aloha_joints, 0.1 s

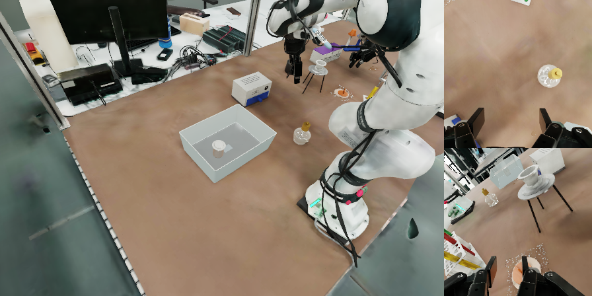R joints 20 12 -6 -142 83 118 -116, 391 -228 142, -10 88 -47, 85 -16 -49, 37. L joints -88 -14 65 -131 -1 116 107, 405 319 248, -25 -16 -95, -74 66 9, 76. Camera -57 1133 788, 48 -45 -76, -62 -78 7
[-1.544, -0.248, 1.130, -2.294, -0.026, 2.028, 1.873, 0.86, 0.341, 0.212, -0.103, -2.487, 1.446, 2.051, -2.021, 0.42]

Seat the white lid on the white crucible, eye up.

[-1.436, -0.365, 1.082, -2.336, 0.085, 2.040, 1.906, 0.86, 0.341, 0.212, -0.103, -2.487, 1.446, 2.051, -2.021, 0.42]
